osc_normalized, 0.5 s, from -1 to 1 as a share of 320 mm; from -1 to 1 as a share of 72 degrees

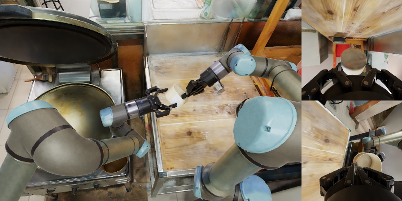R 454 -315 210, -11 74 -66, -10 66 75, 6. L 444 -244 240, 14 -99 0, 99 14 0, 86. Camera 6 1 940, 52 -17 -83, -25 -97 5

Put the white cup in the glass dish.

[0.003, -0.004, -0.001, -0.003, -0.001, 0.000, 0.99, 0.002, 0.001, 0.001, -0.002, -0.001, 0.000, -1.00]
